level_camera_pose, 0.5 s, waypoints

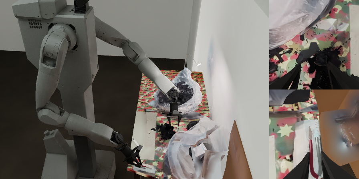R 30 1343 1142, 67 65 -36, -40 -10 -91, 22. L 273 1286 1444, 0 82 -57, -100 1 1, 53. Base. Camera 1382, 0 56 83, 100 0 0
R507836536567565464460490409022 L568821611500582443400501501053 B500500500

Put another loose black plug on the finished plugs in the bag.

R508837536567565463459490409000 L568823610500582443400501501054
